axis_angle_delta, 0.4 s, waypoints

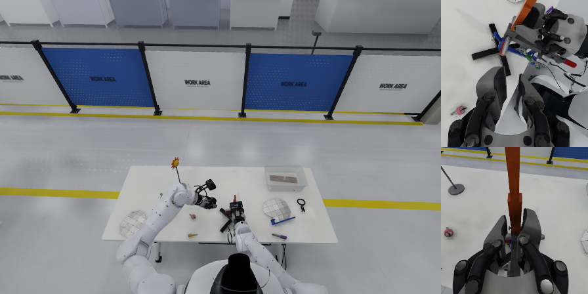R 508 -26 220, 94 23 -25, 23 -97 -1, 24. L 480 86 264, 15 -74 -66, -83 -46 33, 17. Camera -101 44 1323, 70 2 -71, 3 -100 0

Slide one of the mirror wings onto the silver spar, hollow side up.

right position: -1.8 -0.4 0.6; rotation: 0.00 -1.00 -0.02 0.3; gripper: 2.4
left rotation: -0.49 -0.06 0.87 0.1; gripper: 1.7
